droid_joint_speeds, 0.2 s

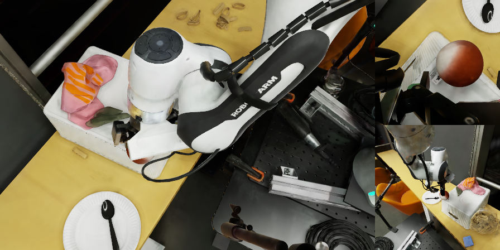R joints -5 23 25 -127 -14 158 73, 553 228 254, 14 14 -98, 68 71 20, 88. Camera 333 414 945, 19 -36 -91, -88 -47 0

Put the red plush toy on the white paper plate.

[0.10, 0.14, -0.11, 0.07, -0.06, 0.07, 0.06, 0.00]
